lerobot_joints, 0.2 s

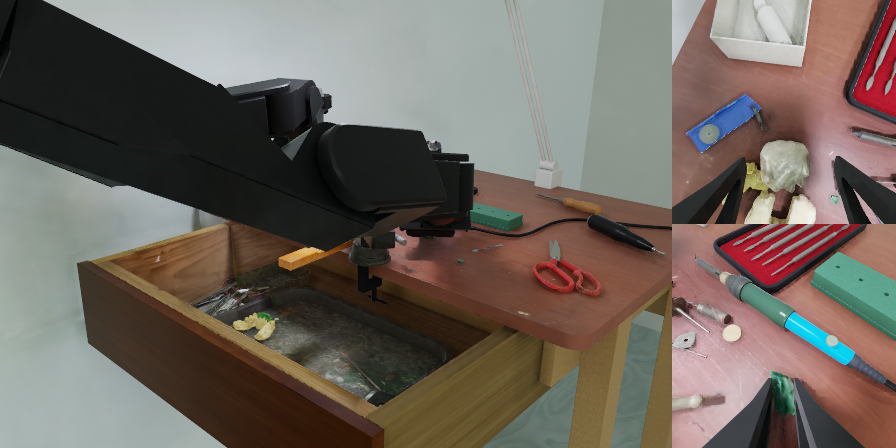R joints -62 7 35 -21 -25 39 26, 705 -88 13, 54 54 -64, 70 -71 -1, 17. L joints 59 5 -21 39 8 40 -69, 686 150 64, 46 22 -86, 39 -92 -2, 71. Camera -75 -667 352, 67 67 -33, 71 -71 0
{"right_j1.pos": -61.9, "right_j2.pos": 7.0, "right_j3.pos": 34.6, "right_j4.pos": -20.5, "right_j5.pos": -25.2, "right_j6.pos": 38.9, "right_j7.pos": 25.7, "right_grip.pos": 17, "left_j1.pos": 58.9, "left_j2.pos": 5.3, "left_j3.pos": -21.3, "left_j4.pos": 39.1, "left_j5.pos": 8.4, "left_j6.pos": 40.0, "left_j7.pos": -68.8, "left_grip.pos": 71}

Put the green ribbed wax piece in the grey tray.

{"right_j1.pos": -61.8, "right_j2.pos": 7.1, "right_j3.pos": 34.7, "right_j4.pos": -20.7, "right_j5.pos": -25.2, "right_j6.pos": 39.2, "right_j7.pos": 25.3, "right_grip.pos": 0, "left_j1.pos": 58.4, "left_j2.pos": 5.2, "left_j3.pos": -21.3, "left_j4.pos": 39.5, "left_j5.pos": 8.5, "left_j6.pos": 39.8, "left_j7.pos": -68.8, "left_grip.pos": 73}
